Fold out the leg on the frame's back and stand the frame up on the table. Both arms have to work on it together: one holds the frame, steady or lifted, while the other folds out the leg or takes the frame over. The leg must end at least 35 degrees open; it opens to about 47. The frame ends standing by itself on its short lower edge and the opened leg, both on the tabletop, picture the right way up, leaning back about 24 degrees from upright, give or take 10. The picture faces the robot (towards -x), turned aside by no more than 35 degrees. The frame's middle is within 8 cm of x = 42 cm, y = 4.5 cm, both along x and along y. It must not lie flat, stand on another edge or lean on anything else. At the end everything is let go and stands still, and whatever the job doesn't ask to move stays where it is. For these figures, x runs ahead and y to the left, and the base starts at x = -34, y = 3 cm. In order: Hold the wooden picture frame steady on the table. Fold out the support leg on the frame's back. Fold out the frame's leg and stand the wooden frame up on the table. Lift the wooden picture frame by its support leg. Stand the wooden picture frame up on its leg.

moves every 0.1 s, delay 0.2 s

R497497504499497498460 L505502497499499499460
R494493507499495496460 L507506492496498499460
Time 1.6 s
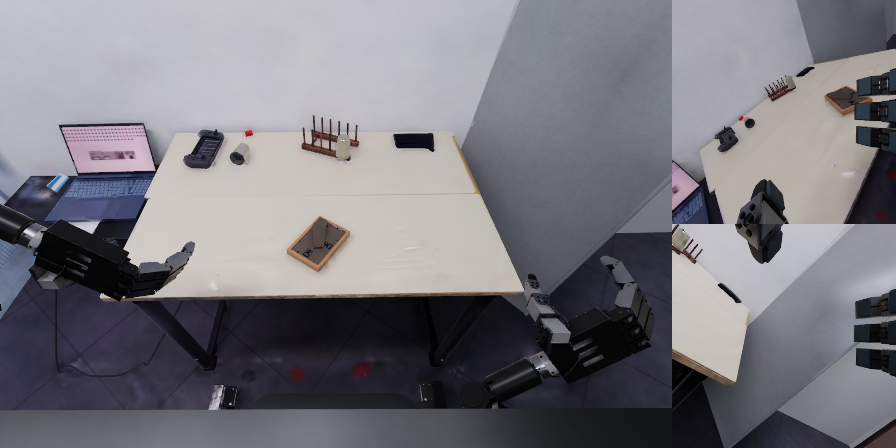C547 R617642340499537593400502499114e613640253 L387638360497533594600501502114e355624293 E500548

R493492508499494496487 L508507490496498499500e493502488
R494492509499493496483 L508507490496497498495e487500485
R495493507499494496500 L506506492496498499500
R494494507500495496500 L507506492496498499500
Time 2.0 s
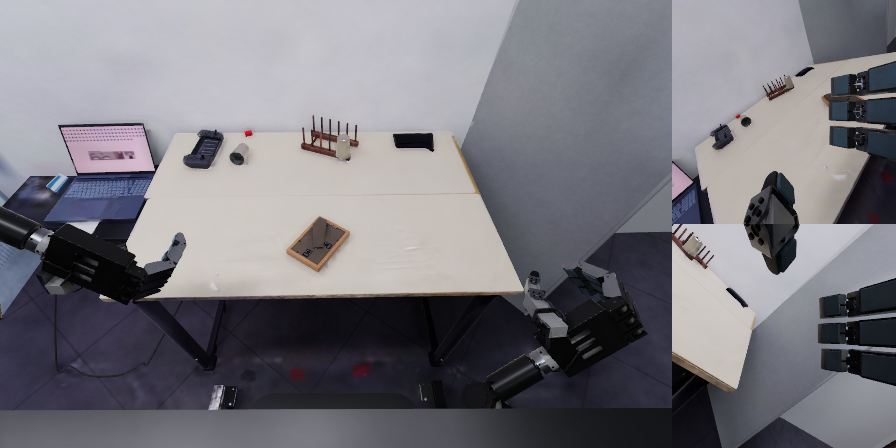C547 R613640343494539592401505491058e616640253 L391640357496536593600498505073e355625290 E500548

R492494508500494495500 L508506491496498498500
R492493508499494495500 L508507491496498498500e493501489
R491493507499494496500 L508507491495497499500e491499488
R493494506499494496500 L506506491496498500500
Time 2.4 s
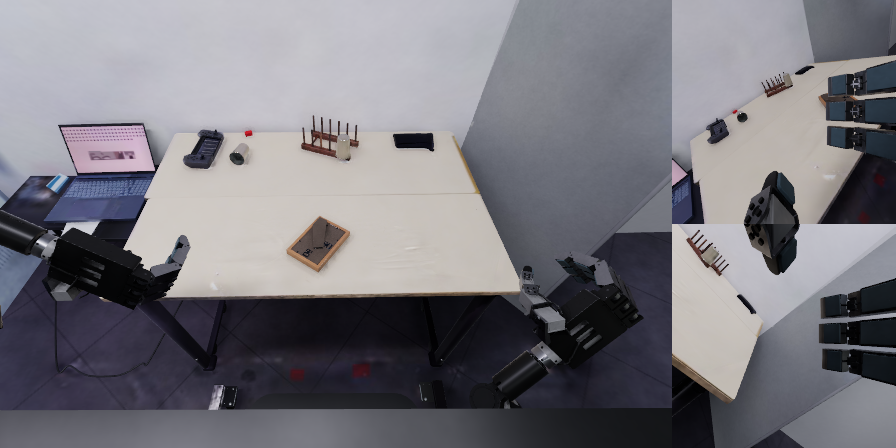C547 R610639347488541590402510482059e621639253 L395641354495540591600495508070e355627287 E500548

R492495506499494496500 L507506493497498499500
R491495507499494496500 L508507492496497499500
R490495507499494495500 L508506491495497499500
R490495506499494495500 L508506491495498498500
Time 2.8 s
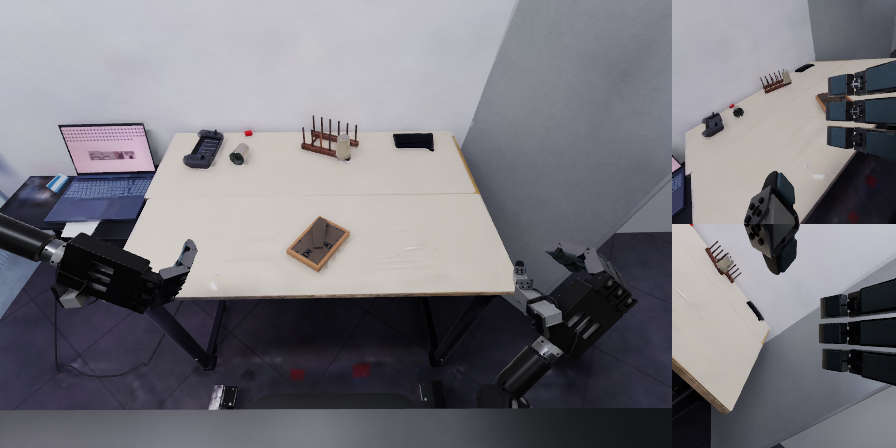C547 R606637350482544588405515473059e625638254 L399643351493544589599493511070e355628283 E500548

R492495505499495496500 L507506493496498498500
R491496505499494496500 L507506492496498499500
R489497506499494496500 L508506491496498499500
R489497506499494496500 L509507491496498499500
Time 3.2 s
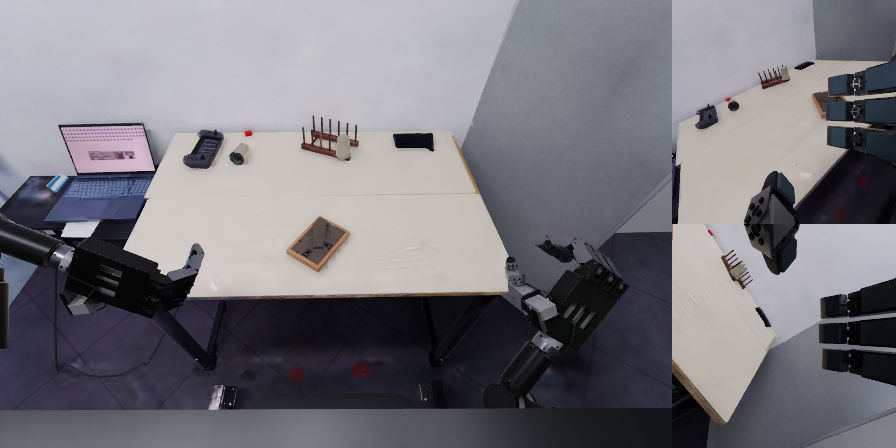C547 R601636352477548585409519464059e629637255 L403645348492549587598490515070e358630280 E500548

R489496505499493496500 L509507492496497499500
R491497504499494496500 L507506493496497499500
R490498504500495496500 L507506492496498499500
R489498504499495496500 L508506492496498498500
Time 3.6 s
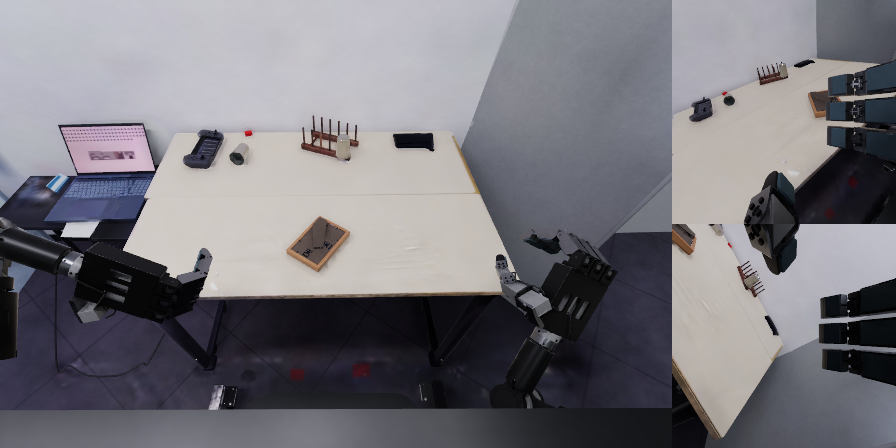C547 R596635354472552581414523455059e633636255 L408646345490553584598488519070e361632277 E500548

R488497504499494496500 L508506492496498498500
R488497504499493496500 L508506492496498499500
R490498504499494496500 L508506492496498499500
R490499504499495496500 L508506492496497499500
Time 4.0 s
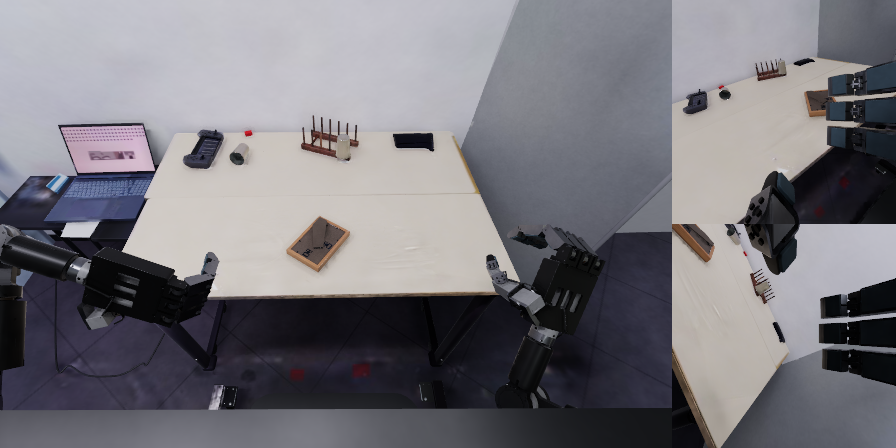C547 R591636356468556577419526447059e636635256 L412648342490557582597485522070e364634275 E500548

R488499503499494495500 L508507492495497499500
R488499503499494495500 L508507492495498499500
R488499503499494496500 L508506492496498499500
R488499503500494496500 L508506492496498498500
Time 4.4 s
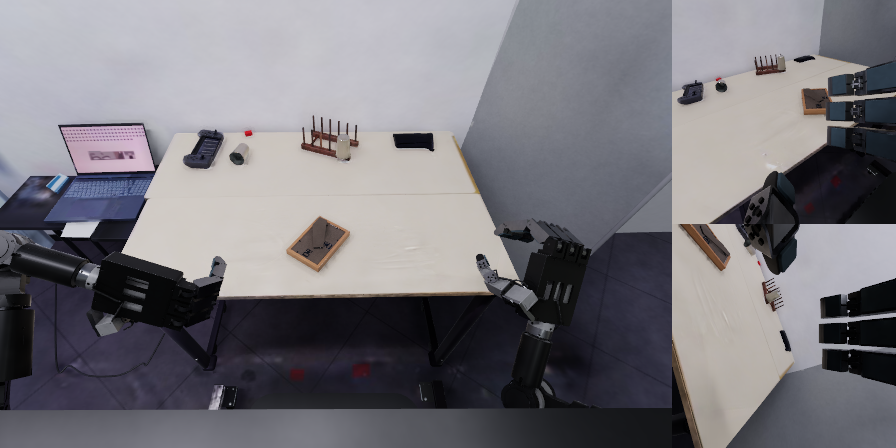C547 R585636357464560572426529439059e639634258 L417649340489561579595484526070e368636272 E500548

R489500502500495496500 L508506492496498498500
R489500501499494496500 L509506492496497499500
R488501501499494496500 L509506492495497499500
R488501502499494496500 L508506492495498499500
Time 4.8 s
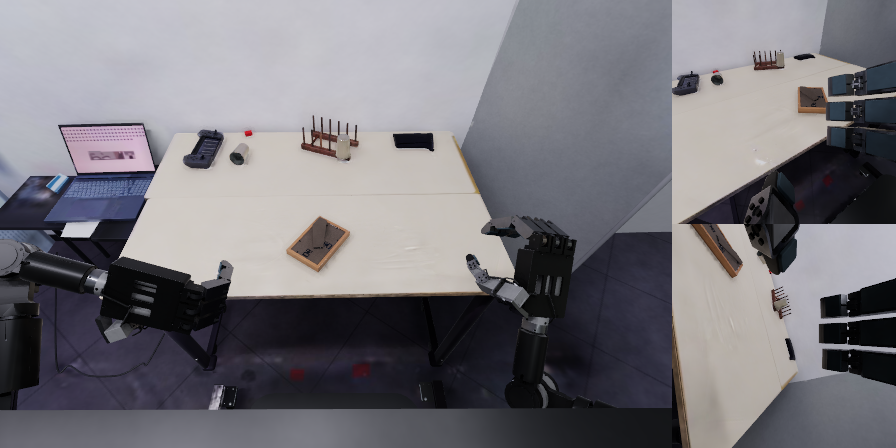C547 R579637358462563567433531433059e641633260 L422651337489565576594481530070e371638268 E500548

R488500502499494496500 L508506492496498499500
R488501501499494496500 L509507493496498499500
R488502500499494496500 L509507493496498498500
R488501501499494496500 L508506492496497498500
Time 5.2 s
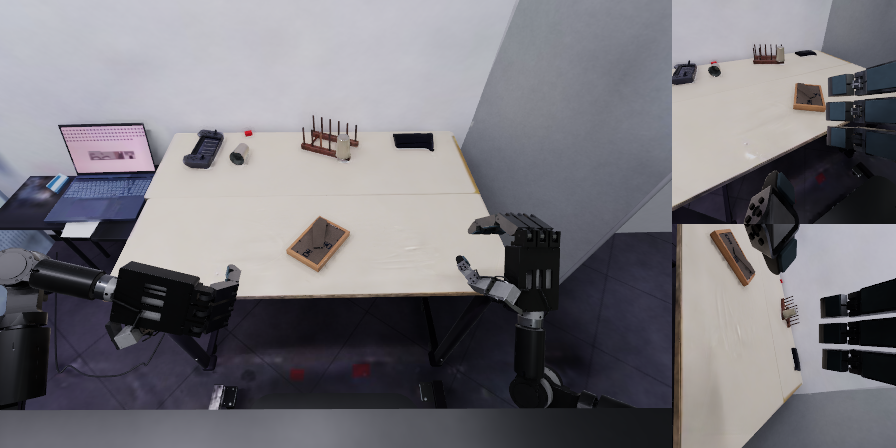C547 R573638359459567562441533426059e644632262 L426652334489569572592480534070e375639265 E500548

R488501501499494496500 L508506492495497499500
R489502500499495496500 L509506492495498499500
R489502500499495496500 L509506492496498499500
R488502500499494496500 L509506492496498499500
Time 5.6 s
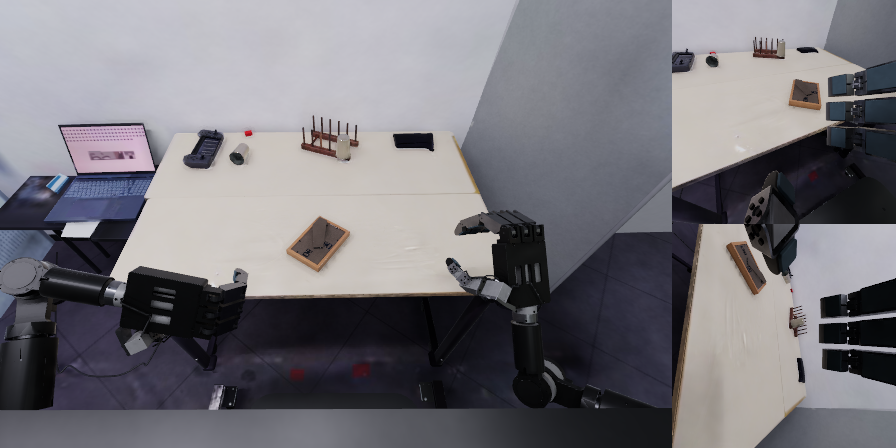C547 R568639359457571556450534420059e646631264 L431654332488572568590479538070e379640261 E500548

R488503499499494496500 L509506493495498498500
R489503499499494496500 L508506493495498498500
R490502499499494496500 L508507492496498499500
R490503499499494496500 L509507492496498499500
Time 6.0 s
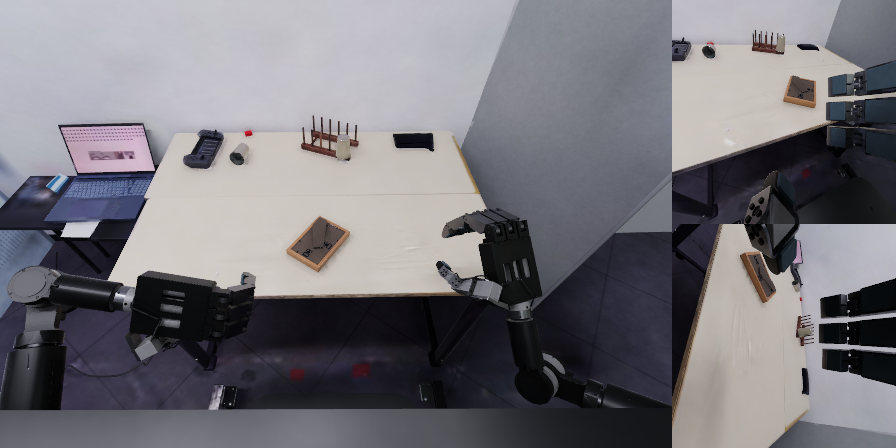C547 R562641358457575551459534415059e648630266 L435655329489576564588477542070e383640258 E500548

R489504499499494496500 L509506492495498499500
R489504499499494496500 L509506493495497498500
R489503498499494496500 L509506493496497498500
R490503498500494496500 L508506492496498499500
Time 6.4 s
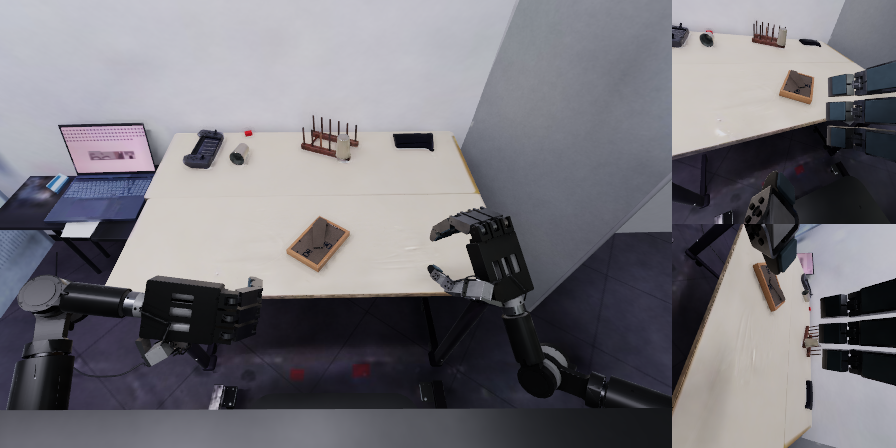C547 R556643358456578544469534411059e649628268 L440656327489579560586477546070e387640255 E500548

R490504498500494496500 L508506493495498499500
R490504498499494496500 L509506493495498498500
R490504498499494496500 L509506492495498498500
R490505497499494495500 L509506492495498499500
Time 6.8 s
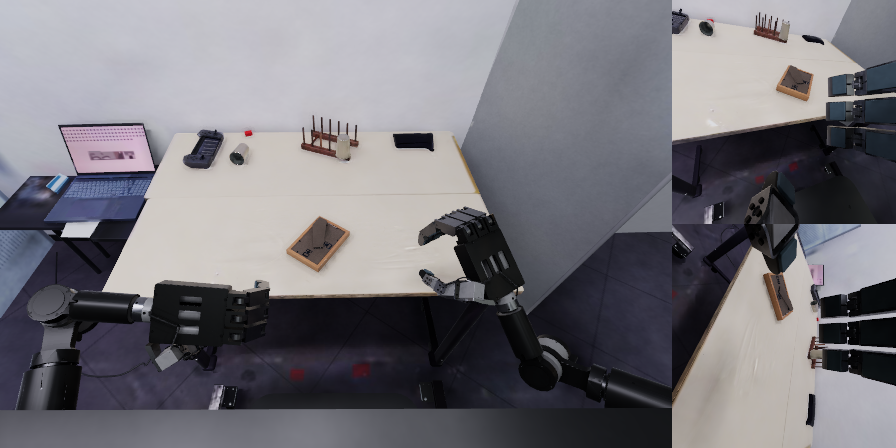C547 R551645357457581539480533408059e651627271 L444658324490582556583476551070e391640251 E500548

R492504498499495496500 L508506493496498499500
R492504498499495496500 L508506493496498499500
R491505497499494496500 L509506492495498498500
R491506496499493496500e502498502 L510507492495498498500
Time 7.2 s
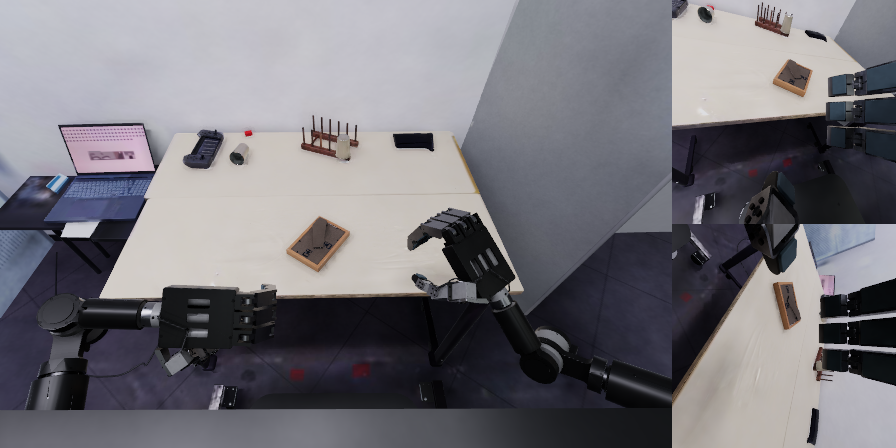C547 R546648355458585533490531406059e652626274 L448659322491586551580476555070e395640247 E500548

R491506497499493495500e501499501 L510507492495498498500
R494504498500495496500 L507505494496499499500
R494504497499495496500 L508505494496499499500
R492506496499494496500 L510506492495498498500
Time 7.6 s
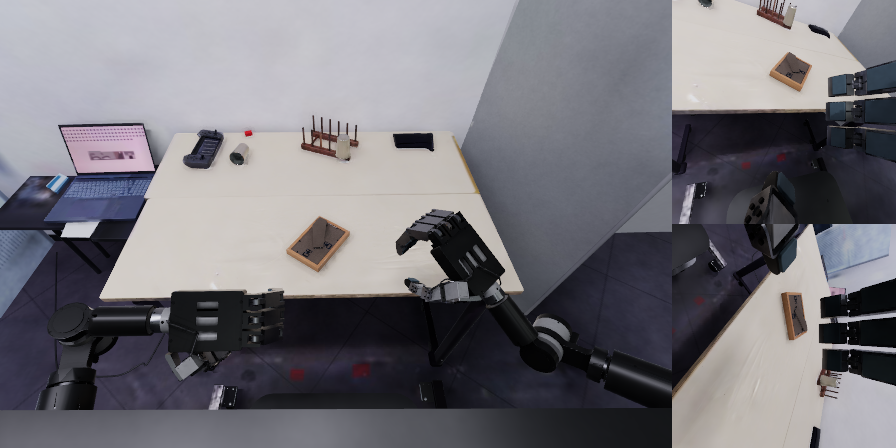C547 R542650354460588527501530404059e652625276 L453660320492588546577476559070e399639244 E500548

R492507496499493495500 L511507492495497498500
R492507496499493495500 L511507492495497498500
R496503498500496497500 L506505493496499499500
R496503497500496497500e500499500 L507505494496499499500
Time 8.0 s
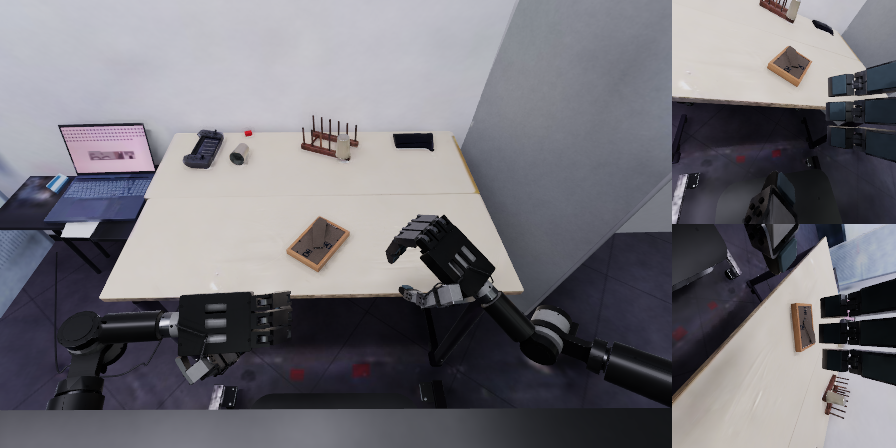C547 R537653351463591520512526404059e653624279 L457662318494591541574477563070e403638240 E500548

R494507496498493496500e500499503 L510506493495498498500
R494508496499493494500 L511507492495498498500
R494507496500493494500 L511507492495498498500
R494507495499493495500 L511507491495498498500
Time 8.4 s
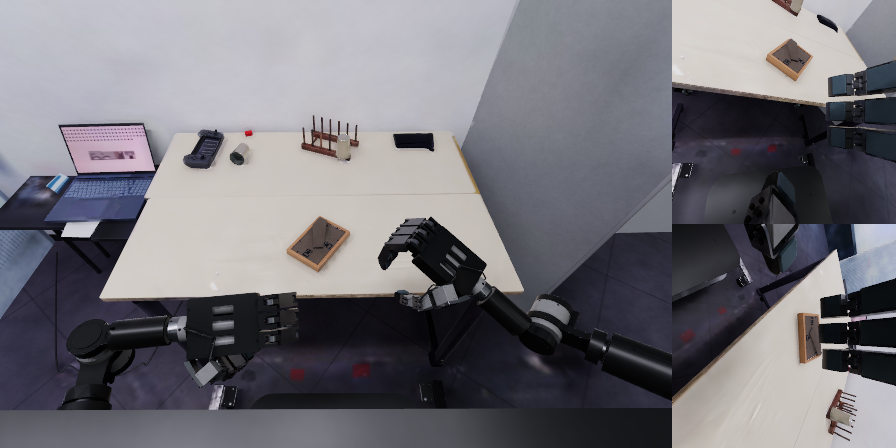C547 R534656349466593514522522405059e653623282 L461663316495593536571477567070e407637238 E500548

R495507495499493495500 L512507492495498498500
R496507496499492495500 L512506492494498497500
R496507497499493495500e499498506 L511506492495498497500
R497506496499493495500e498500504 L511506492495498498500
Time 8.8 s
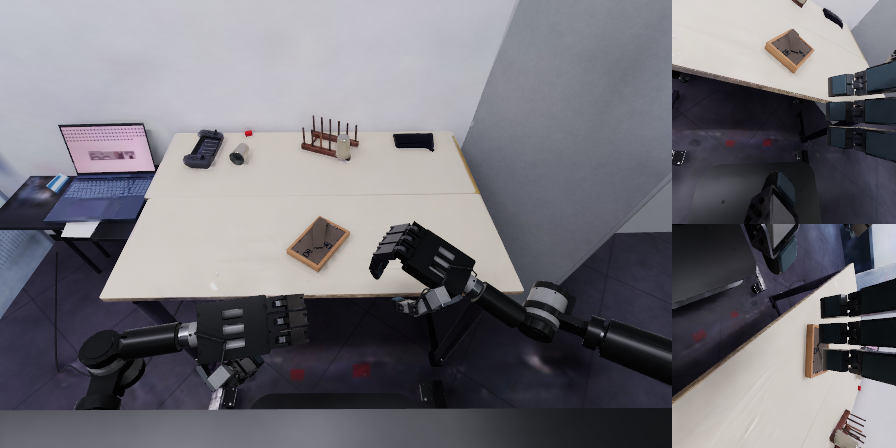C547 R531659346472596508534518408059e653621287 L466665314498595531567479571070e411635234 E500548

R498508496499493495500 L511507492494498498500e498497491
R498508496499493495500 L511507492495498498500e495498491
R498506497500493495500 L510507492495498498500
R500503500501496497500 L506504494496499499500
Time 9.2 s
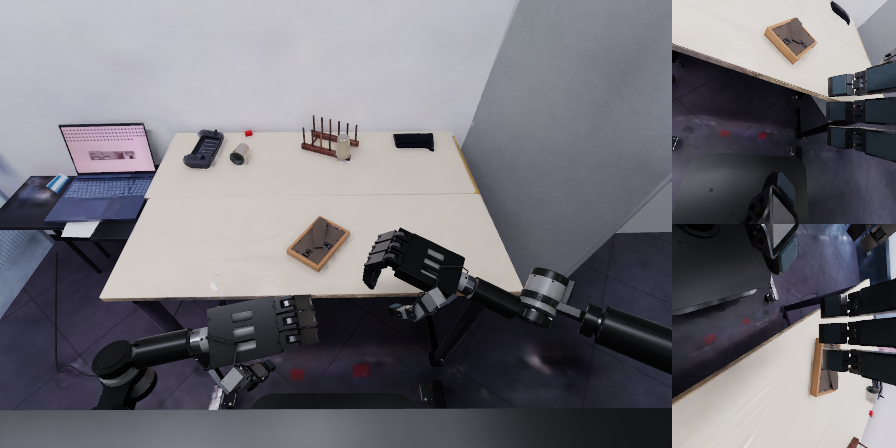C547 R529663343478597501546512412059e652620291 L472667312501597525563481575070e413633231 E500548

R501503499500497497500e499502499 L505504495497499499500
R501504497499495497500e498501500 L507505494497499498500e493499495
R501505499501495496500 L508505493496499498500e491500495
R501504498500496497500 L507505494496499499500
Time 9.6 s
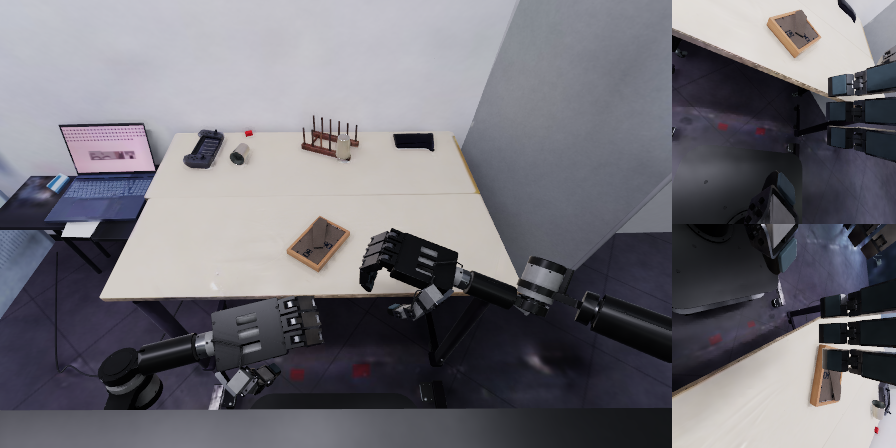C547 R528664343482598499552508415059e652618295 L475668311503598521560482578070e414632229 E500548

R501504499500496497500 L506505494497500499500
R501503499500496497500 L505504494497500499500
R502503499500497498500e497503498 L504504495e492500497
R502502500500497498500e497505495 L504504496498500499500e489501497
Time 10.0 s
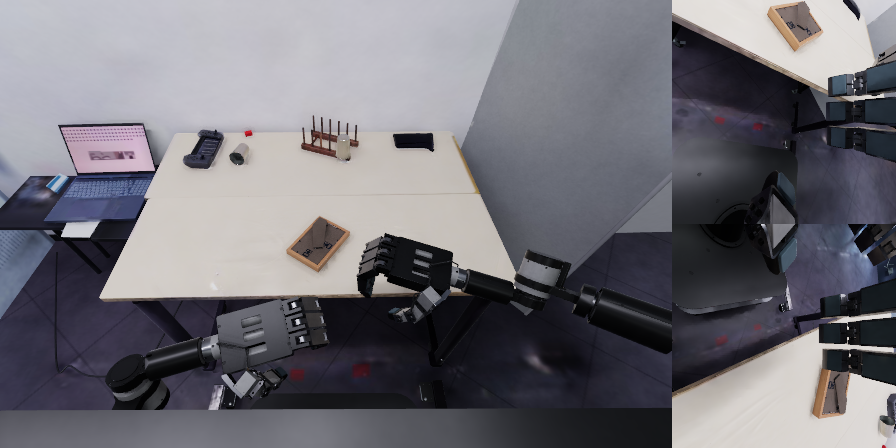C547 R528666341486599496558505419059e651617298 L477669310504598518558483580070e413631228 E500548

R502504499501497497500 L504504495497500499500
R502503499500498498500 L504504495
R502503499499498499500 L504504495498500500500
R502502500500498499500 L503503495498500499500
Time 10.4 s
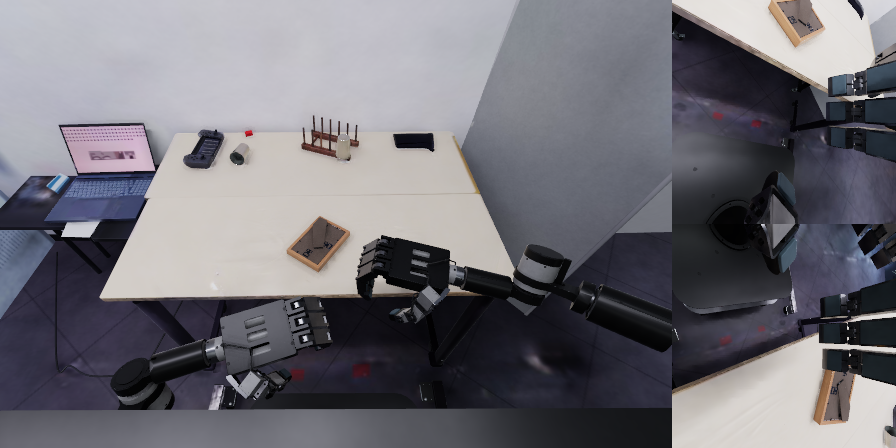C547 R528667340490599494561502421059e650618298 L479670309506599515557484581071e411631227 E500548

R502501500500498498500e497505495 L503503496e491501498
R502501500e497506493 L503503496498500500500e489502499
R503504500502498498500 L502504496
R502502499 L502504496498500500500
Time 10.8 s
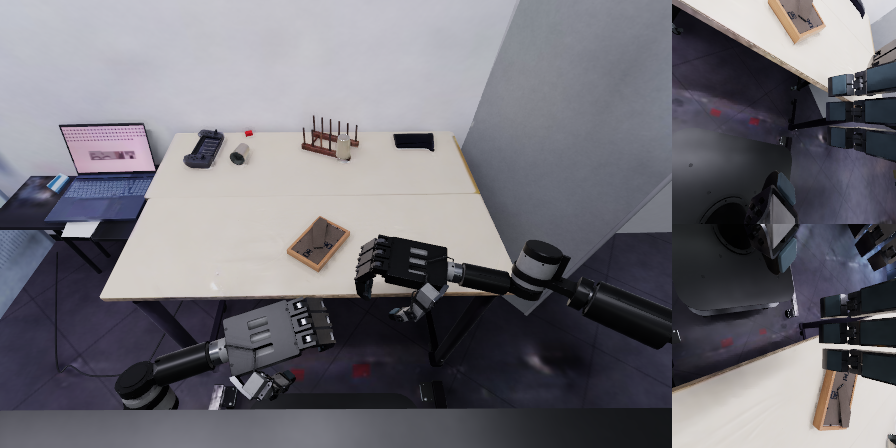C547 R528667341491599493563500422059e649618299 L481670309507599514555485582071e411631226 E500548

R502502499500498499500 L502503496
R502501500e497506494 L502503496
R503502500500499499500e496507492 L502503496498501499500e493501500
R503504499500498498500 L502503496e492501500
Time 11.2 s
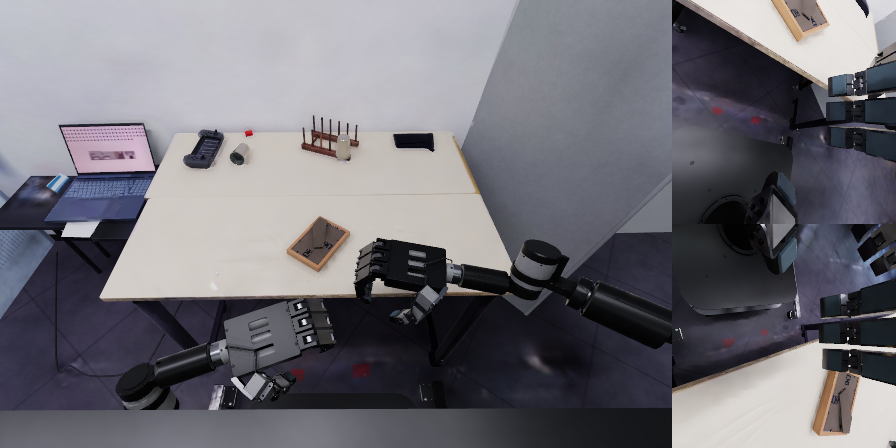C547 R527667340492599493565500424059e649618299 L481671309507599513555486583071e410631226 E500548

R502502500 L502503496498500500500
R502502500500499499500 L503503496
R502502500500498498500 L503503496
R502501500e496505495 L502503496499501499500
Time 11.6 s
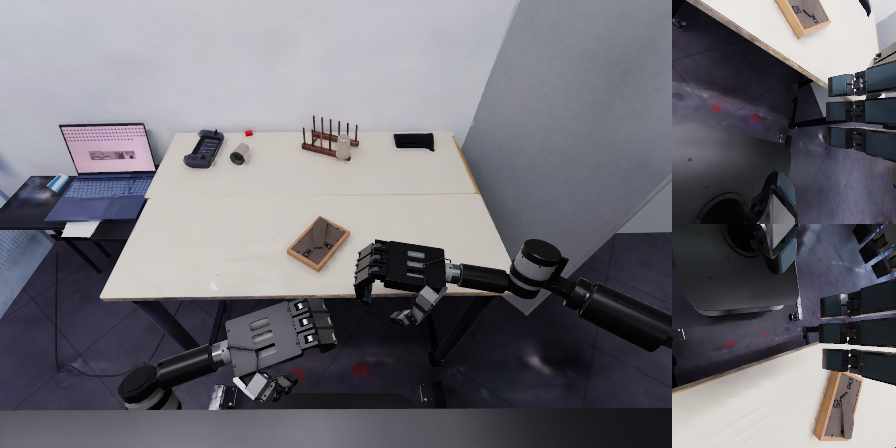C547 R528669339494599492567498426059e647620297 L482671308508599511554486583071e409631225 E500548

R503501501e496507491 L501503496e493501500
R503502500 L501502496e493501499
R502501500 L500502496
L500502497
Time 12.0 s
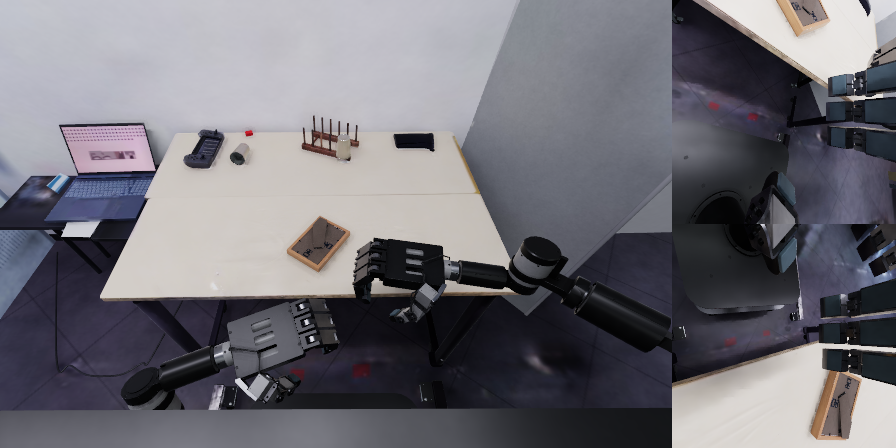C547 R528669339495600492568497427059e646621297 L484671308510599510553486584071e408631225 E500548

L500502497
L500501498
hold
hold
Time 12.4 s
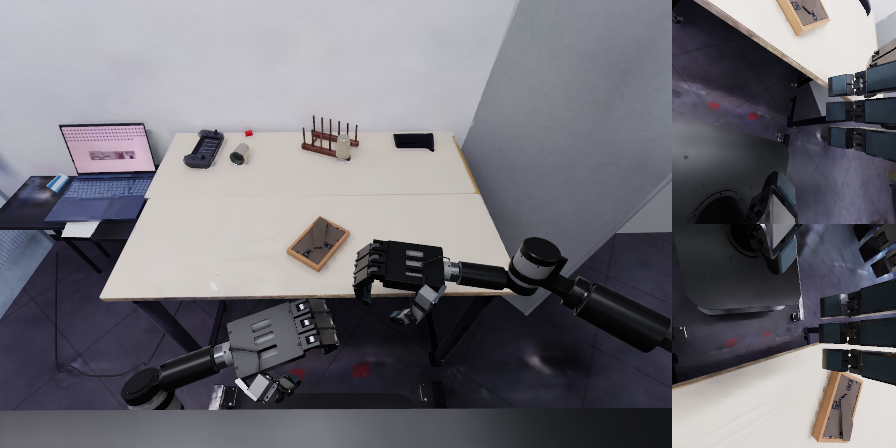C547 R528668339495600492568498427059e646621297 L483671308510599510553486584071e408631225 E500548

B504497506
B507494511
B511491516
B514488518
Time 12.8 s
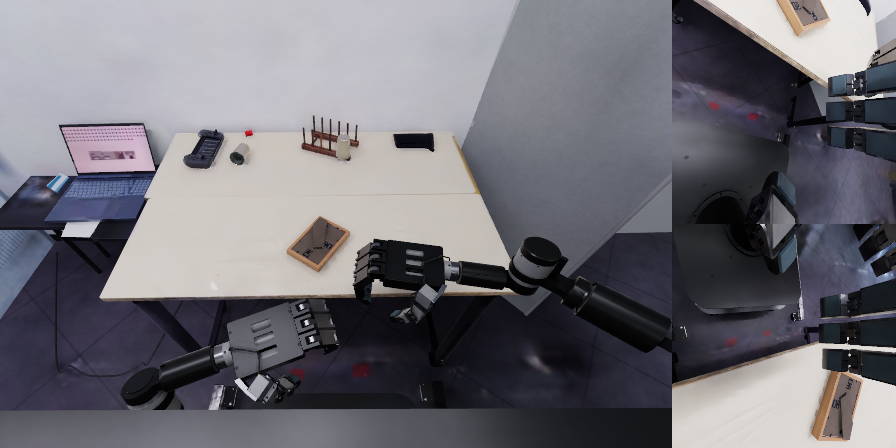C547 R528668339495600492568498427059e646621298 L483671308510599510553486584071e408631225 E500548

B515487520
B515487521
B515487521
B514488521
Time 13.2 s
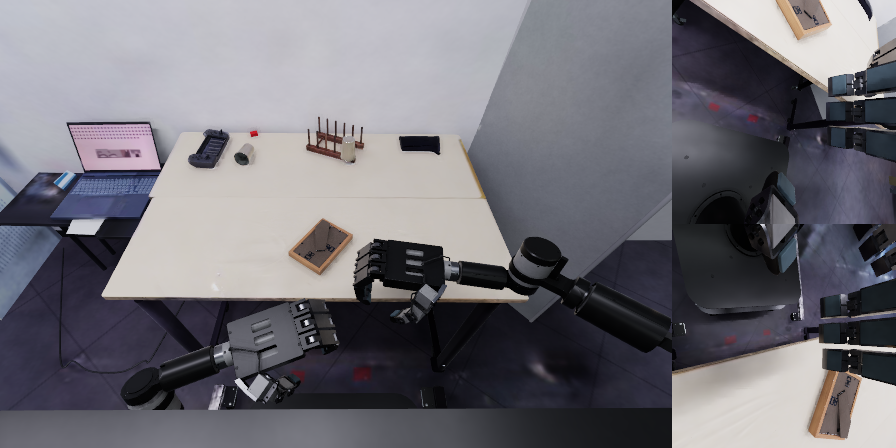C549 R531672338495600492568498426059e649624295 L486674306510599510554486583071e410635224 E500548

B514488521
B514488521
B515487521
B515487521
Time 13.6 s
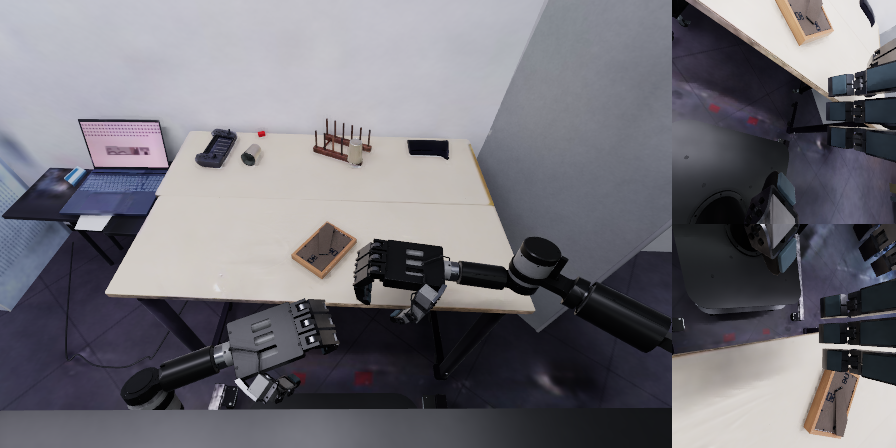C549 R529672335495600492568498426059e647625292 L485675304510599510554486583071e408635222 E500548

B515487521
B515487521
B514487521
B514487522
